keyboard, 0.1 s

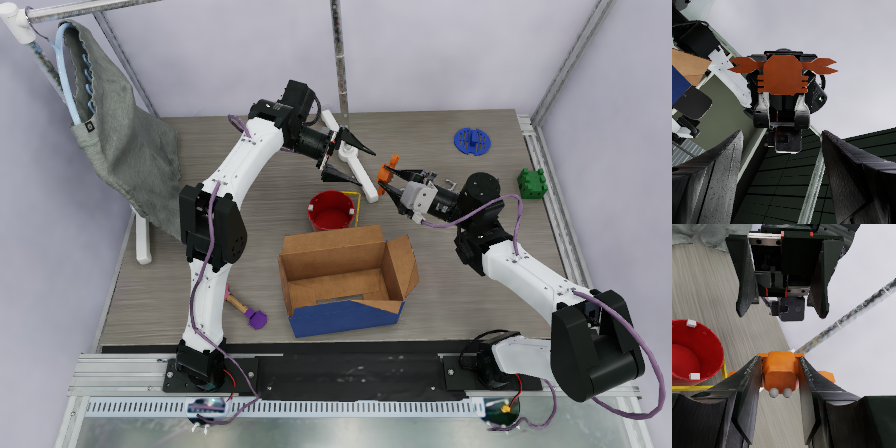R 93 681 511, -89 -5 46, 36 -70 61, 30. L 44 665 525, 92 28 -26, 38 -69 62, 61. Camera 950, -1 86 51, 100 2 0

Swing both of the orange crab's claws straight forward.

R> x30
